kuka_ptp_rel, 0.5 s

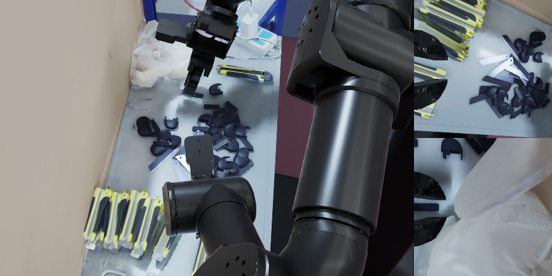R joints -9 -36 40 -99 -82 45 -53, 339 -174 24, 29 1 -96, 6 -100 0, 27. L joints -24 81 -75 -133 34 35 -6, 209 215 116, 14 -40 -90, -94 -34 0, 31. Camera 80 704 1107, 13 -56 -82, -97 -23 0

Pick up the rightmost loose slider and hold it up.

R: PTP_REL {A1 -0.04, A2 0.30, A3 0.44, A4 0.67, A5 0.94, A6 -0.59, A7 0.60}
R: GRIP(0.0)
L: GRIP(29.7)
